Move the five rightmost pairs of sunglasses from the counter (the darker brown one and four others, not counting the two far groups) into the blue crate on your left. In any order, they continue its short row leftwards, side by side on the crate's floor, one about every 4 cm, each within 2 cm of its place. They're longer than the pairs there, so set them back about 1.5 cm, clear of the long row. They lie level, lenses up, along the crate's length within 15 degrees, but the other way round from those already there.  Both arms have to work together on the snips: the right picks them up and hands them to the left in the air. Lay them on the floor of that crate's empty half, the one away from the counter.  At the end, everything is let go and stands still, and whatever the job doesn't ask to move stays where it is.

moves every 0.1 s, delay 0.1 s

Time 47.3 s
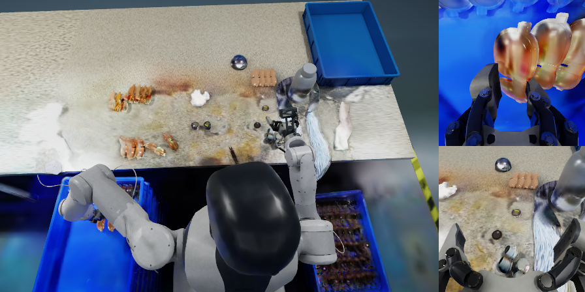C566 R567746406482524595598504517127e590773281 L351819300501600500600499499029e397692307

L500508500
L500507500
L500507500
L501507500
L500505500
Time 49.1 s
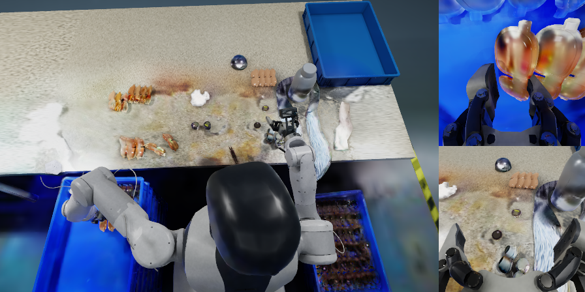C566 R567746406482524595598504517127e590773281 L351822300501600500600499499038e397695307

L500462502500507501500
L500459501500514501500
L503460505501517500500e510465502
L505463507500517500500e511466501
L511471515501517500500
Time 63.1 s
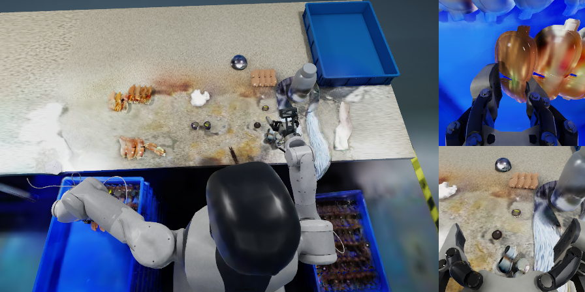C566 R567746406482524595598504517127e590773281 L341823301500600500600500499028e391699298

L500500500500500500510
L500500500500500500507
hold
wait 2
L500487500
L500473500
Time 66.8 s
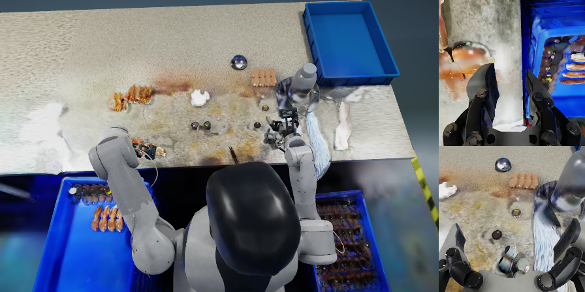C566 R567746406482524595598504517127e590773281 L398785364499600500490499400037e426663319

L525502527500516499500
L525502527500515499500
L515501516501509500500
L513501514501508500500
L513502514500509500500
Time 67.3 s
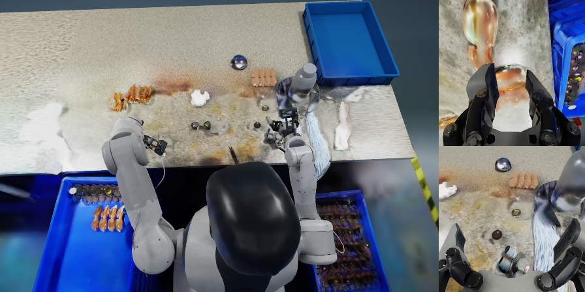C566 R567746406482524595598504517127e590773281 L407785374500600500469500405037e431667323

L516502517500509500500
L509501511500506500500
L507501508500505500500e499504501
L507501508500504500500e498504501
L509501508500504499500
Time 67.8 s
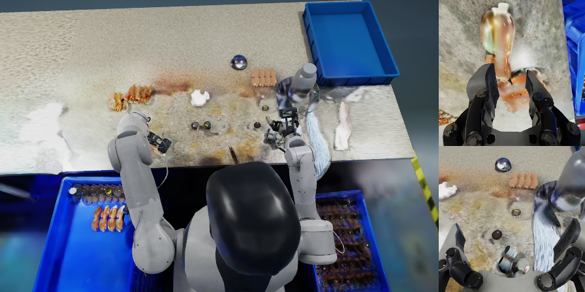C566 R567746406482524595598504517127e590773281 L412786380499600500458499409037e433670325

L506500506500504499500
L505501506500503500500
L505501506500503500500
L506501505500503500500
L505500505500503500500
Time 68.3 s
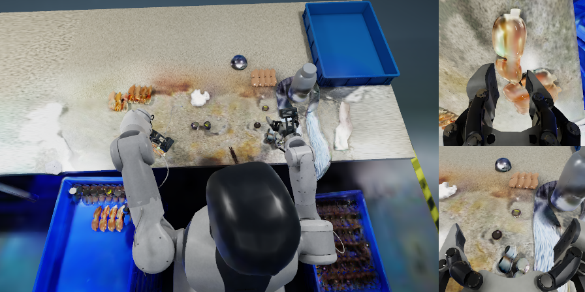C566 R567746406482524595598504517127e590773281 L415786383500600500453499412037e434672326

L504500503
L502500501
hold
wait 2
L501509500
L501515500
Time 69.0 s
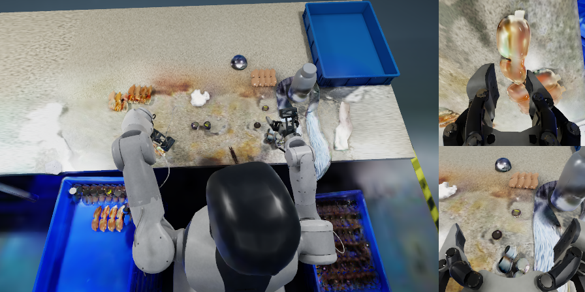C566 R567746406482524595598504517127e590773281 L416787384500600500451500413037e435673326

L500516500
L500512501
L500510501
L500509500
L500507500
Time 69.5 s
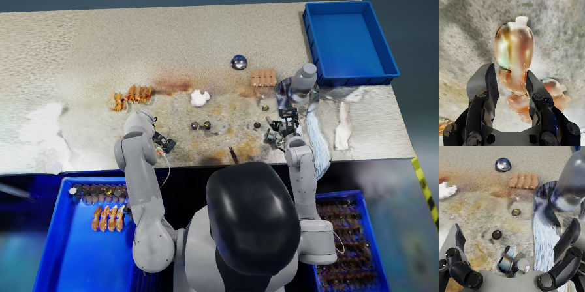C566 R567746406482524595598504517127e590773281 L416793384500600499451499413037e434677328

L500507501
L500507501
L500507500
L501504500
L501502501501500500494
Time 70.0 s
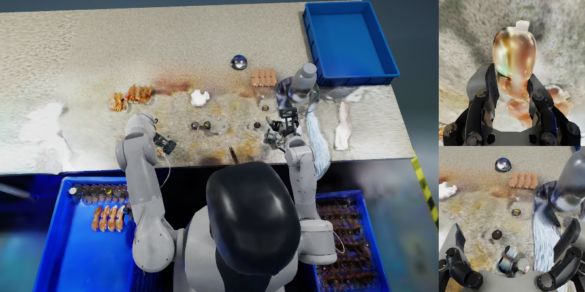C566 R567746406482524595598504517127e590773281 L416796384500600499451499413037e434679328

L500500501501500500494
L500500500500500500489
L500500499499500500489
L500500499500500500489
L499501500500500500489
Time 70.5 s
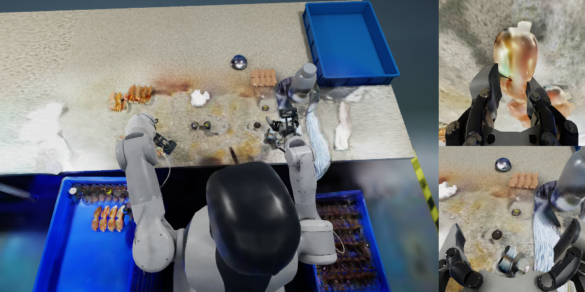C566 R567746406482524595598504517127e590773281 L416796384500600500451500413029e434679328

L500500500500500500494
L500500500500500500494
L500500500500500500494
L500500500500500500504
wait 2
L500486500498498499500
L500473500497496499500
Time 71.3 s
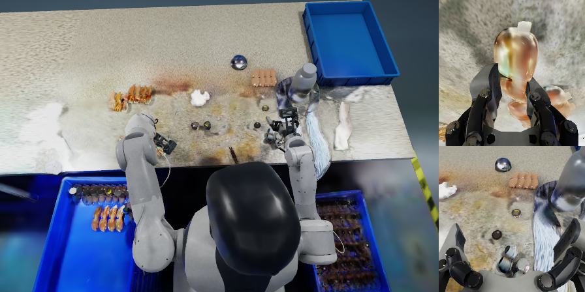C566 R567746406482524595598504517127e590773281 L417795383501600498452498412029e434678328

L494465499497491499500
L490466494495486499500
L482478486494483500500
L478488483494483500500
L474496477494483500500
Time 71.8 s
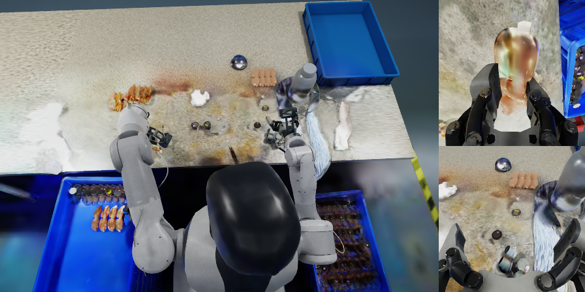C566 R567746406482524595598504517127e590773281 L412783379503599490471491405029e432673326

L473498477494484500500
L472499475494485501500
L473500476495485501500
L473500475495485502500
L473499475495485502500e497500499
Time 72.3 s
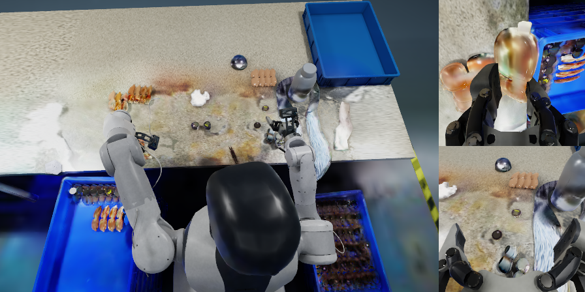C566 R567746406482524595598504517127e590773281 L399782366506598481499481402029e426673323

L473499475496486502500e499500500
L470500473495486504500
L471501472496485504500
L473501473496485503500
L473501473496485503500
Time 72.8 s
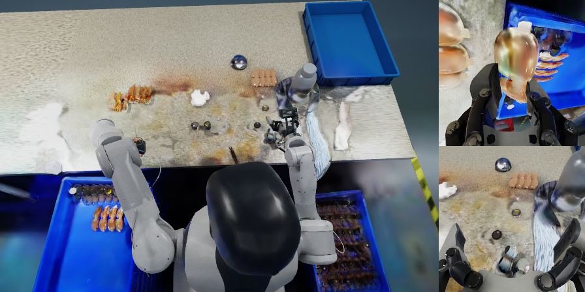C566 R567746406482524595598504517127e590773281 L385782352508597475528474407029e423674322

L472502475497486504500e499506501
L472503474498486504500e500507503
L471504472498486505500
L471504472498485505500
L472505472498485504500
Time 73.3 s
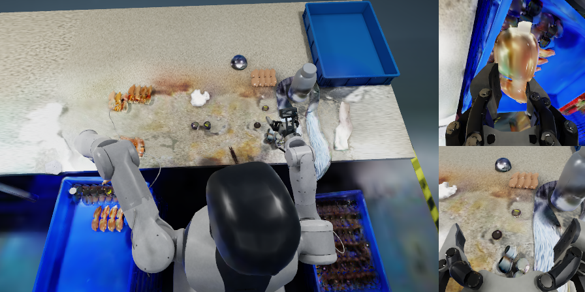C566 R567746406482524595598504517127e590773281 L372784340509596475552474419029e419676321

L473506473499485504500
L472506473500486505500
L473506473500486505500
L473507473500485505500
L473508473501485505500
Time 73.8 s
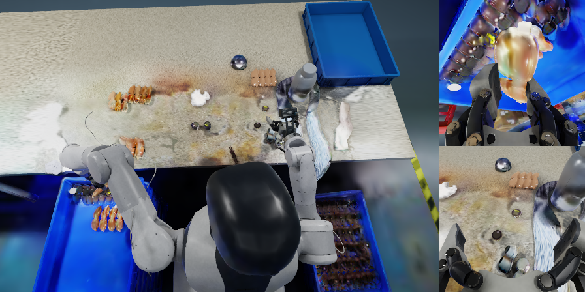C566 R567746406482524595598504517127e590773281 L359787328508597478573479435029e414680319

L473508473501486504500
L473508473502486504500
L473509474503485505500
L473510474503484505500
L474511473503483504500
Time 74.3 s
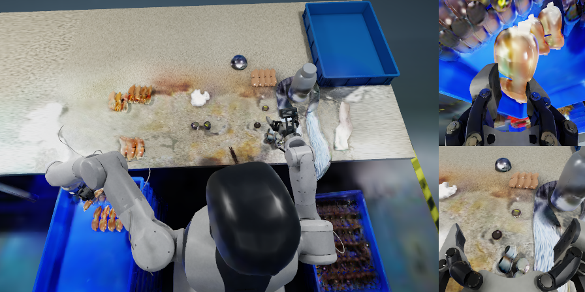C566 R567746406482524595598504517127e590773281 L346792316506599485590488457029e407685315

L475514475504484504500e477507482
L476516476504484504500e476506479
L481521483506485503500
L481524485505487503500
L485529485505486502500
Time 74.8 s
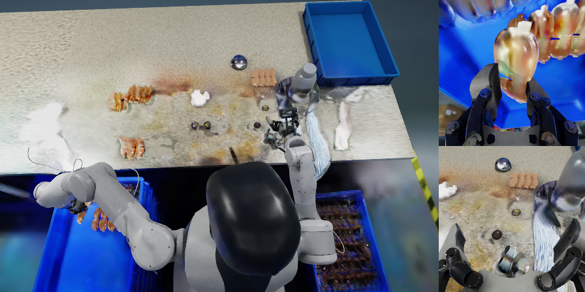C566 R567746406482524595598504517127e590773281 L336800306502600493598496481029e398690308

L487531487505486502500e479516474
L493520492503492501500e484505479
L497517501503495500500
L497520504502497501500
L497522497
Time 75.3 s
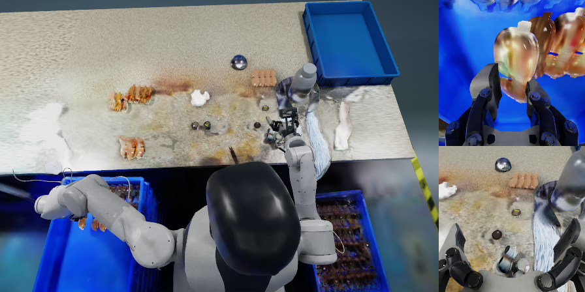C566 R567746406482524595598504517127e590773281 L331813301500600499600500498029e391697299

L498513497501499500500e492508487
L499510499e492505487
L500510505
L500511505
L499509501
